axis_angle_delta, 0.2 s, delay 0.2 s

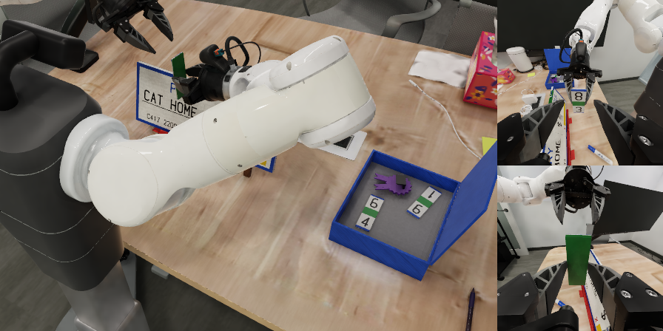R 353 -26 330, 18 93 -31, 98 -18 2, 33. L 362 34 394, -16 -85 -50, -98 18 0, 51. Camera -346 -552 1009, 59 31 -74, 47 -88 0

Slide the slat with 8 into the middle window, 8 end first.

right position: -0.3 0.5 -0.2; rotation: 0.30 0.95 0.04 3.7; gripper: 0.0
left position: -0.4 0.0 -0.1; rotation: -0.20 -0.98 -0.01 3.0; gripper: 5.2
